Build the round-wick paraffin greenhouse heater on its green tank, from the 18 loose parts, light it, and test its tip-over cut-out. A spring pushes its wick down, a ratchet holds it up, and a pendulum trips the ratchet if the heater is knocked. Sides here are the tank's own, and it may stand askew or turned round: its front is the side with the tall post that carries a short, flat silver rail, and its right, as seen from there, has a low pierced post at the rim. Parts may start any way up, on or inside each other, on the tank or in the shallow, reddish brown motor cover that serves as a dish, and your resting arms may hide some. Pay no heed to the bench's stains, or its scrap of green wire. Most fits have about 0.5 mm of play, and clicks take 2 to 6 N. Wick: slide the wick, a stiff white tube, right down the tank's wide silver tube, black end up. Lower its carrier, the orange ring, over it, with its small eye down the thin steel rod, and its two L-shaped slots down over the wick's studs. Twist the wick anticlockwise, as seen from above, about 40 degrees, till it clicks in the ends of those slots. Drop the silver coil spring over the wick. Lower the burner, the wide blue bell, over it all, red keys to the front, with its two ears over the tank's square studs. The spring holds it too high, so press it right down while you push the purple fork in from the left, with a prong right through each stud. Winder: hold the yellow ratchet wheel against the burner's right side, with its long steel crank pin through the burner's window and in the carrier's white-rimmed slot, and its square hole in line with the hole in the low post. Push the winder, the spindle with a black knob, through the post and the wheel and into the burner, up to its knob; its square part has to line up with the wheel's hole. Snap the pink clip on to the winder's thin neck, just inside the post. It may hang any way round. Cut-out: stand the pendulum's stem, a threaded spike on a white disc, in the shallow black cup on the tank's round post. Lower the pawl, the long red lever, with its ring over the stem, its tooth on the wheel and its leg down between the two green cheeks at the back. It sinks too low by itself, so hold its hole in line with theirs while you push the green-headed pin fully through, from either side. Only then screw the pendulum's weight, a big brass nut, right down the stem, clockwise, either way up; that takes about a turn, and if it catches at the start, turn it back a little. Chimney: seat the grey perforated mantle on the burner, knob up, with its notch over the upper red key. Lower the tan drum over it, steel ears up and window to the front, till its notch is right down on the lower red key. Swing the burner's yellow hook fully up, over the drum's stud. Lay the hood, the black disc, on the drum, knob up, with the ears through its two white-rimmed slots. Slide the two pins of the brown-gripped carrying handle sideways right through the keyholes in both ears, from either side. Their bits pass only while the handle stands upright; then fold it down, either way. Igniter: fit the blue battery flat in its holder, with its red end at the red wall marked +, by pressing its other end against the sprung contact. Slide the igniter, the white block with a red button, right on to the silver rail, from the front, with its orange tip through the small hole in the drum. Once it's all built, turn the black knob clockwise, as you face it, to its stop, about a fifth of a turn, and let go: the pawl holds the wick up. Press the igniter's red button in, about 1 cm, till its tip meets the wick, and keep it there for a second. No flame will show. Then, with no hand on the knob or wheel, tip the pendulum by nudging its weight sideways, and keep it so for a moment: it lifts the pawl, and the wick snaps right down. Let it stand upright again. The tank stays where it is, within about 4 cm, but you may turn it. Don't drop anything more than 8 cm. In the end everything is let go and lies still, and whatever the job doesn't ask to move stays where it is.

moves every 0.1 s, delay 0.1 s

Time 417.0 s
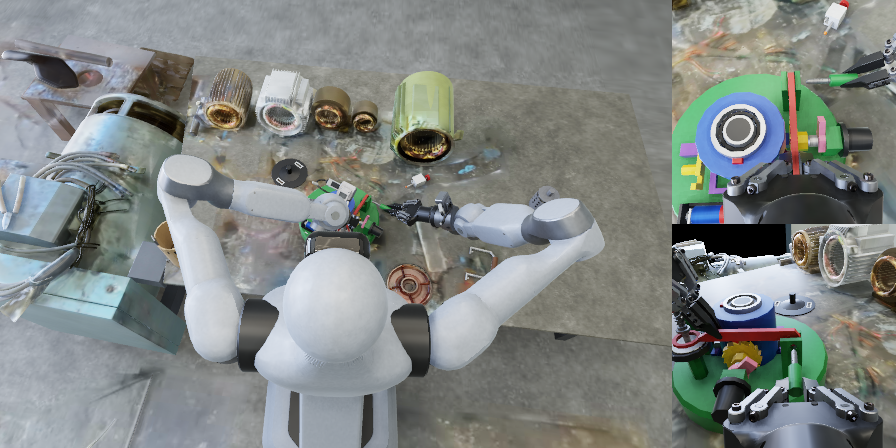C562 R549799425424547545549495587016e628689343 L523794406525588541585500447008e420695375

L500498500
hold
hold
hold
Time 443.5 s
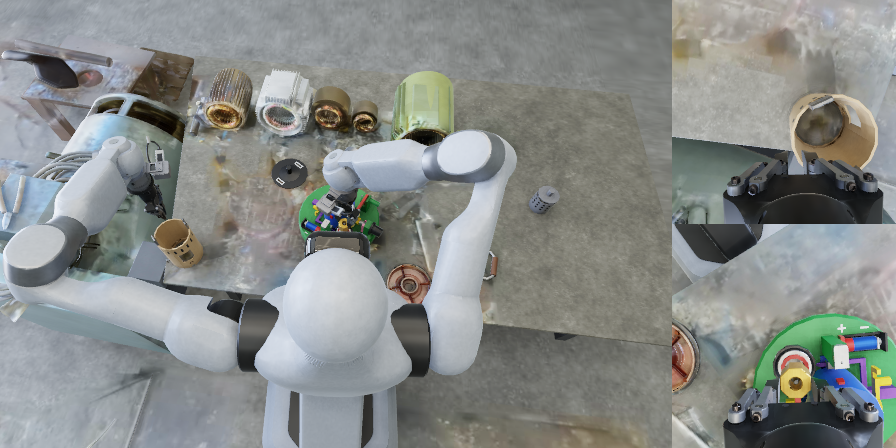C562 R511786399500600502419499559035e575656364 L377780399500600500520500402016e372677317

R498503500501548503490
R499504501502547502490
R500503501502547502490e454456484
R504502502502530499490e461465486
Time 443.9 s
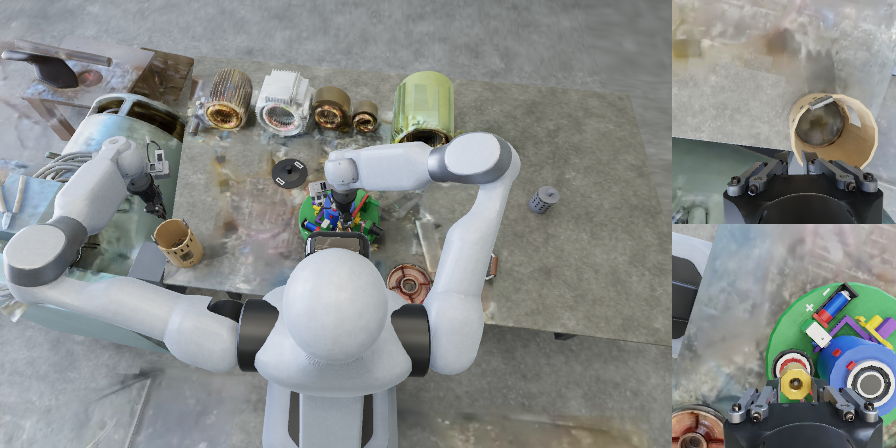C562 R511786401498600503481496598034e577657365 L377780399500600500520500402016e372677317

R505502502501516499490e478483493
R504500501
hold
R500500500
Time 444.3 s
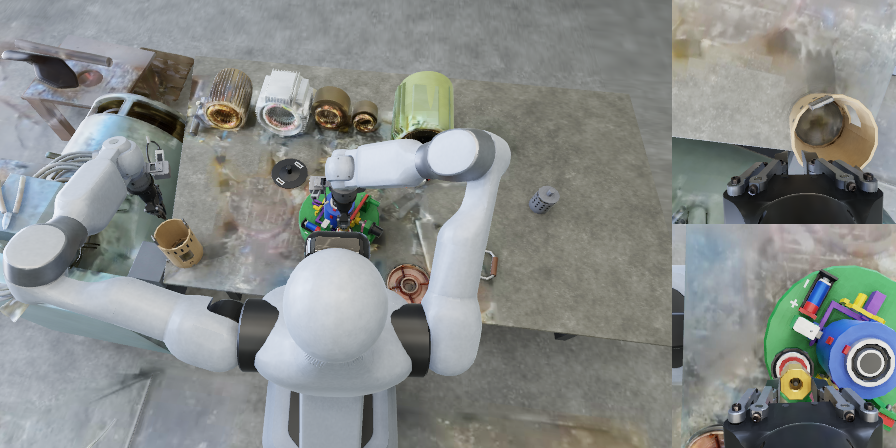C562 R512787401499600504494496600034e569651362 L377780399500600500520500402016e372677317

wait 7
R500500500500500500514
R500500500500500500512
R500500500500500500510
hold
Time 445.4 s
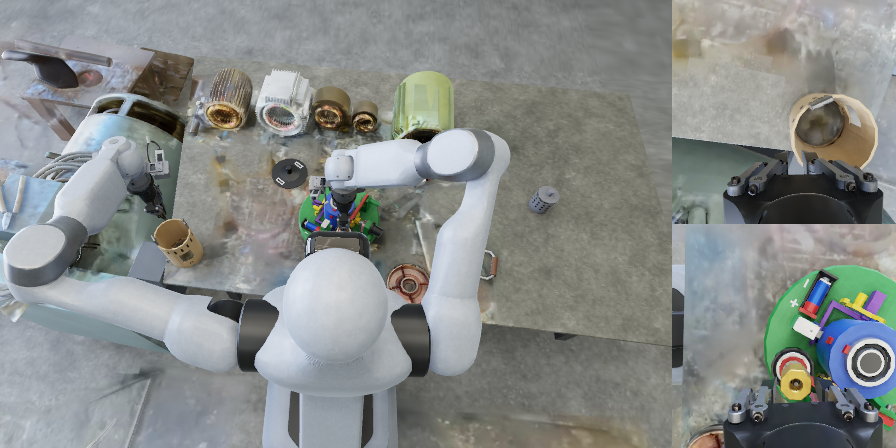C562 R512787401499600504495496600045e569651362 L377780399500600500520500402016e372677317

hold
hold
hold
R500500500499477500500
R500500500499455499500
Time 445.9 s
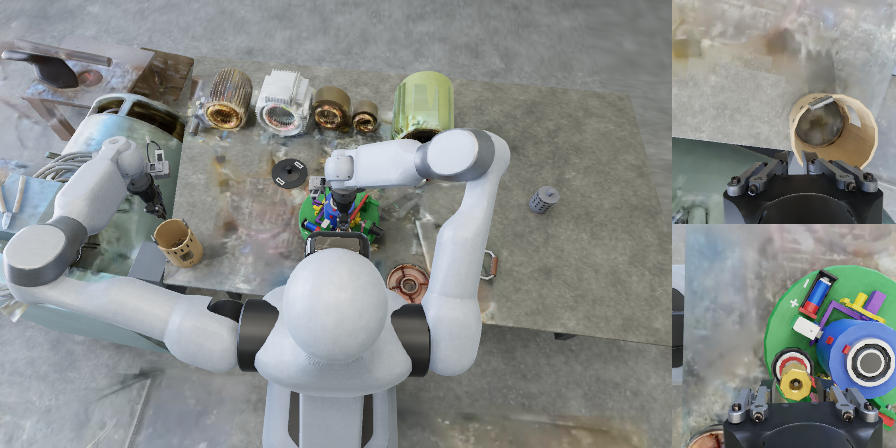C562 R512787401499600504487496599045e568650362 L377780399500600500520500402016e372677317

R503500500499450497500
R503500500499450497500
R503500500499450498500e511507504
R503500500499450498500e519512507
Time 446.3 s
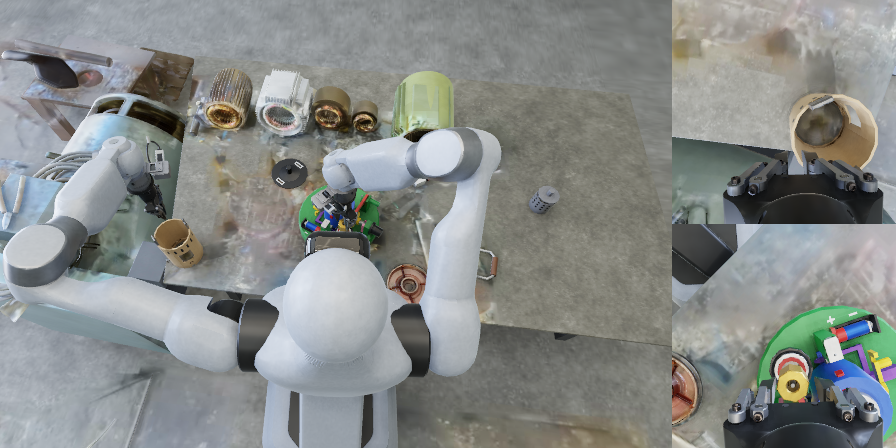C562 R511786400500600502416499554045e564648361 L377780399500600500520500402016e372677317

R499502496497451499500
R499501496498450499500
R500501498499449499500e519514507
R500500498498450498500e526521509
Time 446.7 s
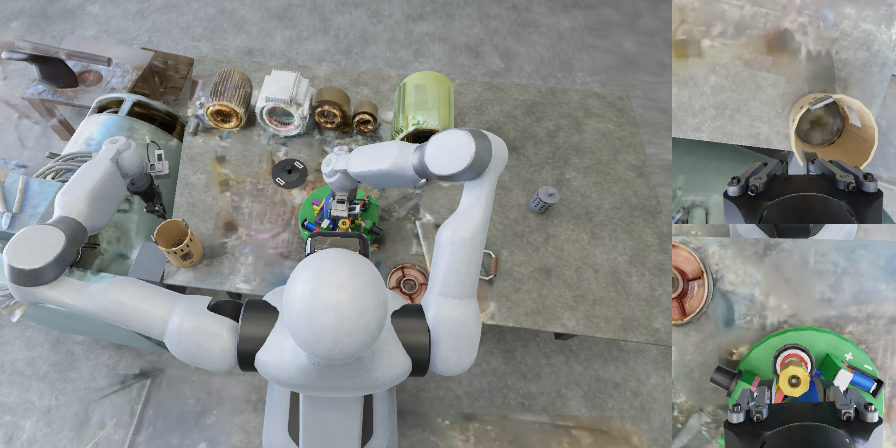C562 R511786397501600501401501489045e569651362 L377780399500600500520500402016e372677317

R497502496497451499500
R497501498498450499500
R499501497499472500460
R502500498499494499460
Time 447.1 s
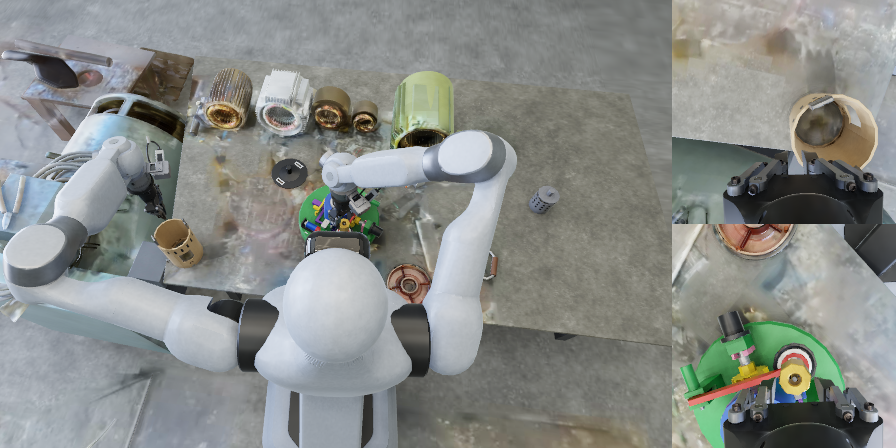C562 R511787395503600500431502427041e575656364 L377780399500600500520500402016e372677317

R501500499499500500465
R502500500500500500464
R501501500500500500464
hold
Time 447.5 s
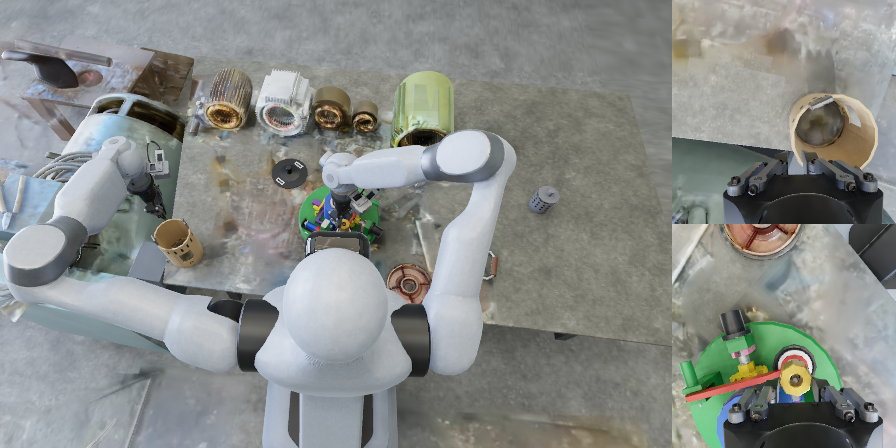C562 R512787395503600499433502425036e573654364 L377780399500600500520500402016e372677317

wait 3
R501500500501523500490
R501502500501545501490
R502502500501551501490
R502501500501551501490e506506503
R501499499501550501490e518515508
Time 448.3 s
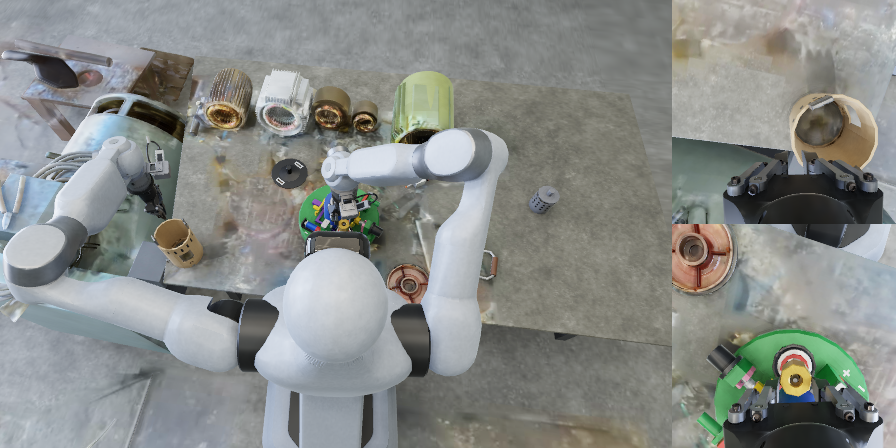C562 R511787397501600500402501480036e568650362 L377780399500600500520500402016e372677317

R499500498500551502490
R498501499501550502490
R499502500501550502490e517518507
R499503499501550502490e521522509
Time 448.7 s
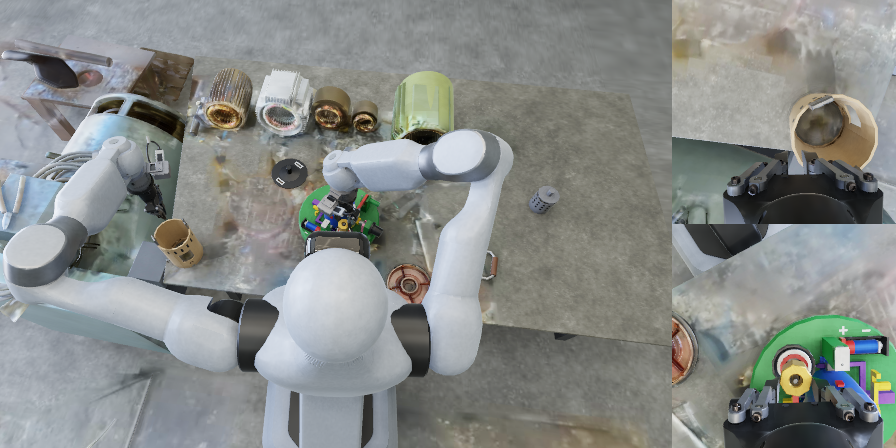C562 R511787399500600502416499555036e573655364 L377780399500600500520500402016e372677317

R498503499501551502490
R497502499501550502490
R497501499501550503490
R501502501501529500490e467470488
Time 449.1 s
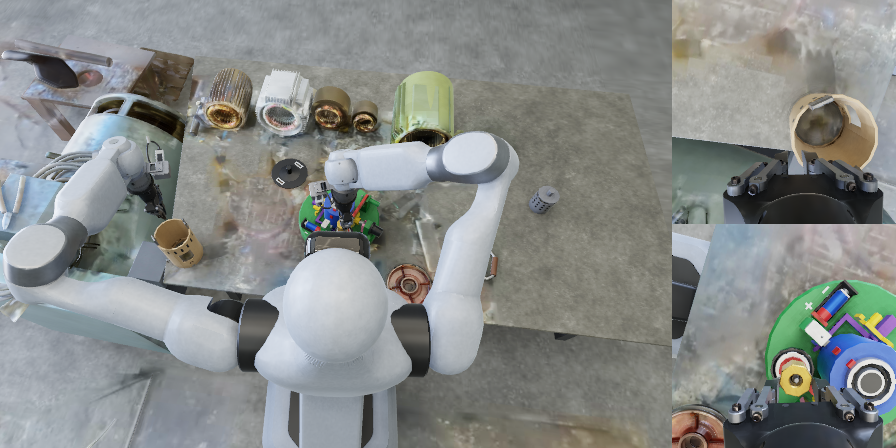C562 R511787401498600503476496597036e577658365 L377780399500600500520500402016e372677317

R505501501501514499490e482485493
R504499501
hold
R500500500
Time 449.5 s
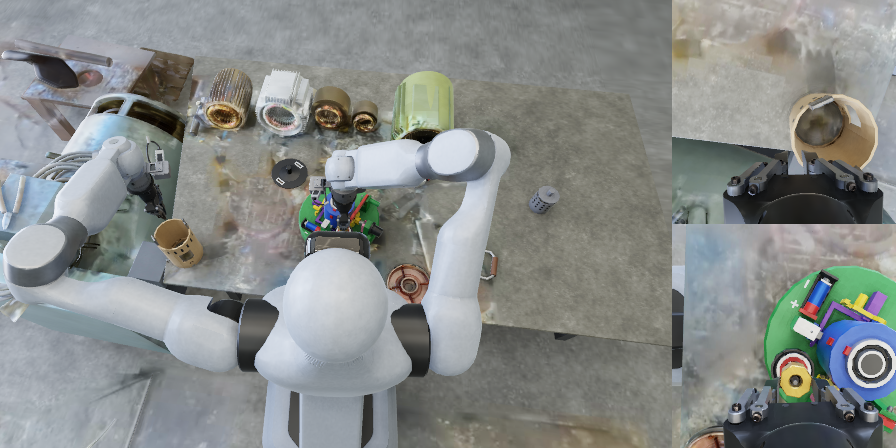C562 R512787401499600504494496600036e570651363 L377780399500600500520500402016e372677317

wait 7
R500500500500500500514
R500500500500500500510
R500500500500500500508
hold
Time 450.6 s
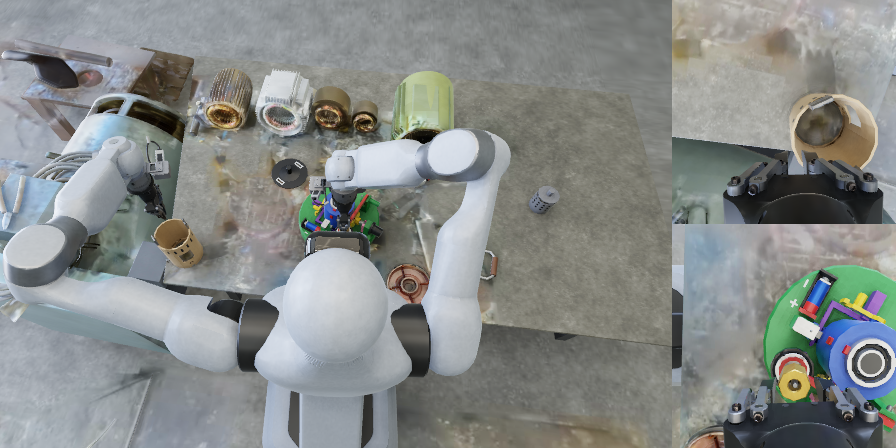C562 R512787401499600504495496600045e569651363 L377780399500600500520500402016e372677317

hold
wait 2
R500500500499477499500
R500500500499455499500
R503499501499450498500
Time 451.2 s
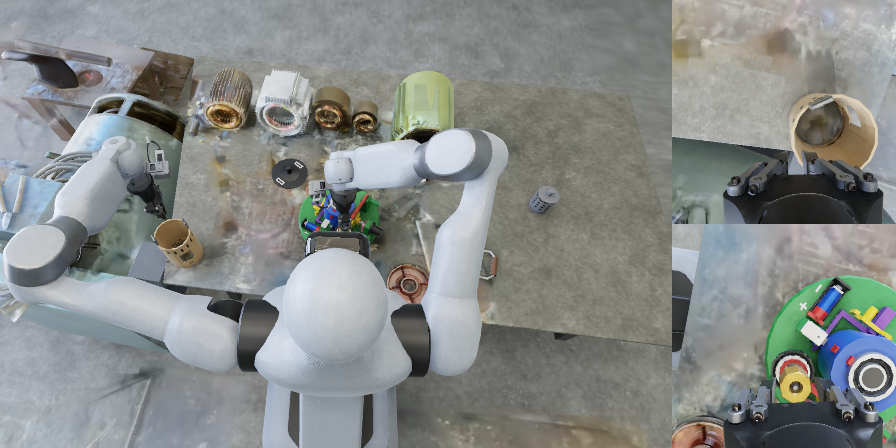C562 R511787401498600503470496595045e568651362 L377780399500600500520500402016e372677317

R504499500499450498500
R503500500500450498500e509506503
R503500500500450498500e517511506
R499501496497450499500
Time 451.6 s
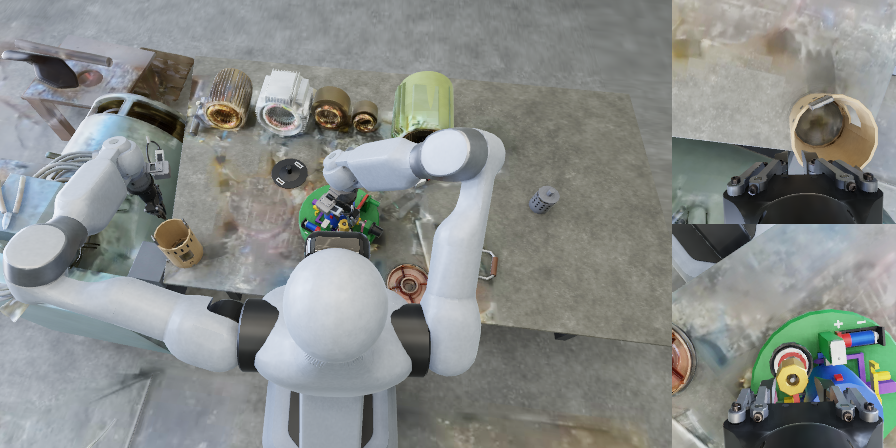C562 R510787399499600502407498537045e567650362 L377780399500600500520500402016e372677317

R499500497498450498500
R500500499499450498500e518514506
R500500498499450498500e527521509
R499502497498450500500
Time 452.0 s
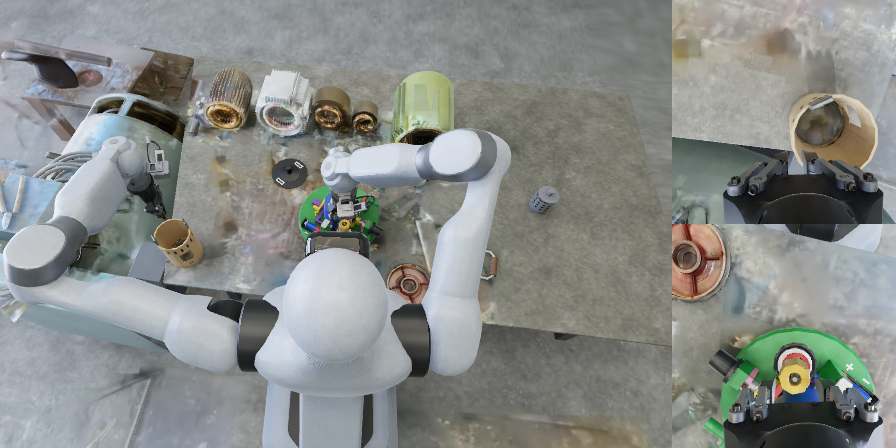C562 R511787397502600501408502461045e572653364 L377780399500600500520500402016e372677317

R498501497498450500500
R500501497498473499460
R500500497499495499460e495497499
R501500500500500499464
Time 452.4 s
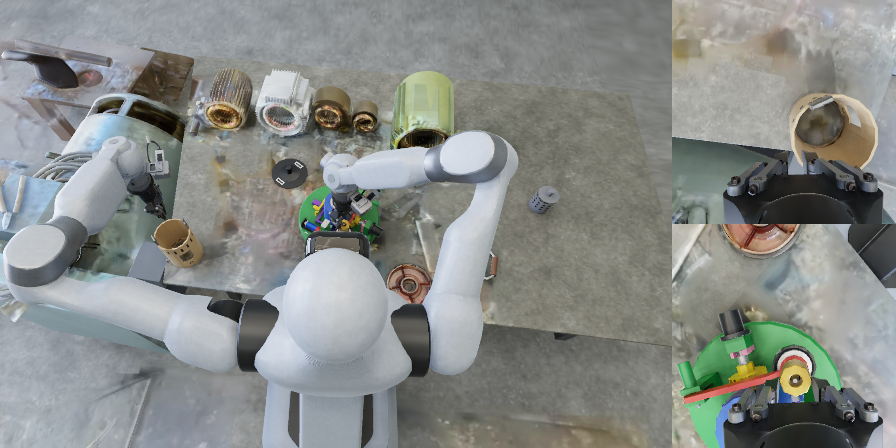C562 R512787395503600500433502425037e576656365 L377780399500600500520500402016e372677317

R501500500500500500464
R501500500500500500464
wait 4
R501500500500523501490
R501502500501545501490
R502502501501550500490
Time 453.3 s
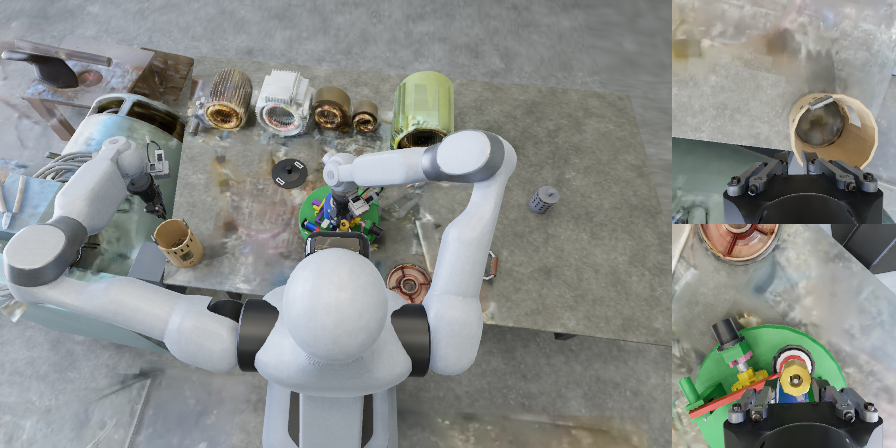C562 R511787396501600500412501453037e574655364 L377780399500600500520500402016e372677317

R501501500501550501490e505507504
R500500500501550501490e517516507
R499502498500550502490
R498503499500550502490
